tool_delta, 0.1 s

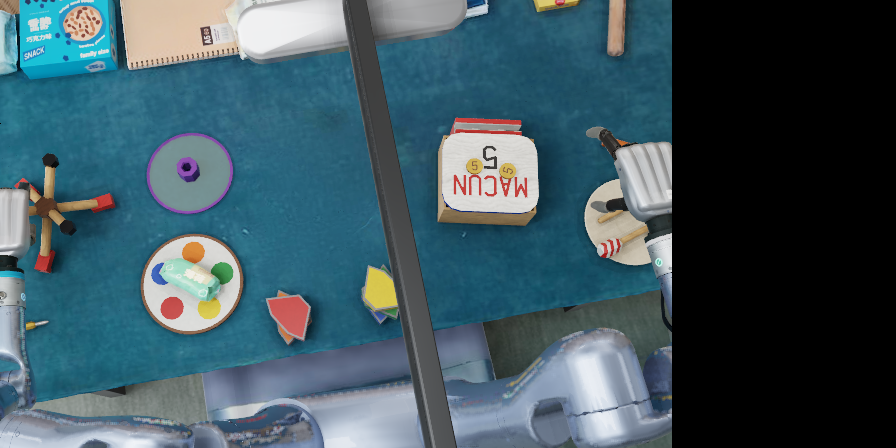R 390 1046 397, -47 80 37, -15 -49 86, 96, tips -13 75 142, -20 158 146, -30 85 92, -45 83 82, -60 78 70. L -492 1134 357, 2 90 43, -5 -43 90, 37, tips -2 91 119, 16 121 144, 19 66 66, 34 65 59, 50 71 53. Camera 1221, 0 96 29, 100 0 0

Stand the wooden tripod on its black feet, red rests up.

L504502507500501500464t499505491i501488496
